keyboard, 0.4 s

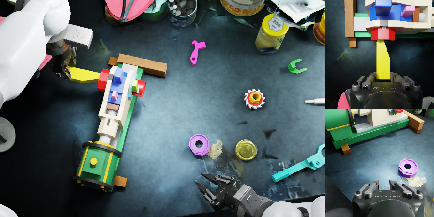R 99 1233 201, -53 70 47, 67 1 74, 25. L -243 1152 471, 0 100 -3, -23 -3 -97, 33. Camera 1278, 0 95 31, 100 0 0

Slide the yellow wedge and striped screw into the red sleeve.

R> x1 L> d7 s1 x33
